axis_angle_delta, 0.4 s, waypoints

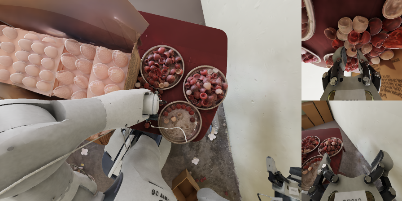R 456 -350 297, 92 25 -29, 25 -97 -2, 126. L 396 196 42, 17 -4 -98, -49 86 -12, 30. Camera 389 200 704, -3 -2 -100, 53 -85 0

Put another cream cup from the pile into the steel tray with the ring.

left position: -0.2 0.2 -0.2; rotation: 0.49 0.87 -0.09 0.6; gripper: 1.8
